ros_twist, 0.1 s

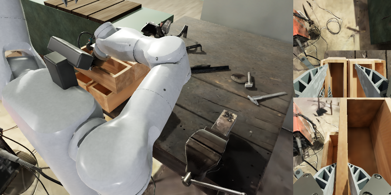R 315 343 166, -2 61 -79, 100 4 0, 14. L 383 504 404, -1 24 -97, 100 4 0, 50. Camera -103 -355 706, 55 48 -68, 66 -76 0

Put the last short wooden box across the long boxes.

right_twist: {linear: {x: 0.002, y: -0.001, z: -0.011}, angular: {x: 0.00, y: 0.00, z: 0.00}}
right_gripper: {position: 0.000}
left_twist: {linear: {x: 0.000, y: 0.000, z: 0.000}, angular: {x: 0.00, y: 0.00, z: 0.00}}
left_gripper: {position: 0.050}
